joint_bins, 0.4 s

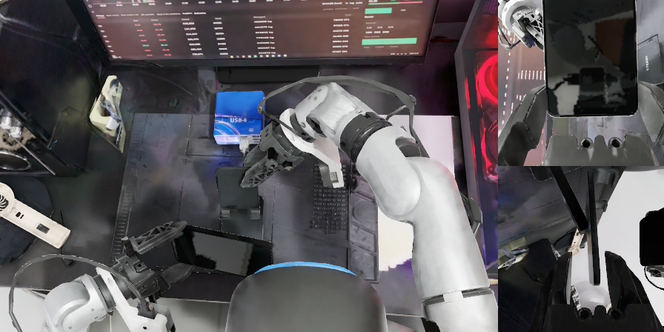R joints -100 -7 121 56 -70 -18 -68, 282 107 142, -33 71 -63, -91 -4 42, 29. L joints 32 46 34 -8 -8 -63 -59, 168 190 149, 59 -75 -30, -47 -2 -88, 78. Camera 2 8 856, 38 12 -92, 5 -99 -11

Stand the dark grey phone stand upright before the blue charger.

122 112 130 118 126 128 121 116 128 128 128 128 128 128 128 152
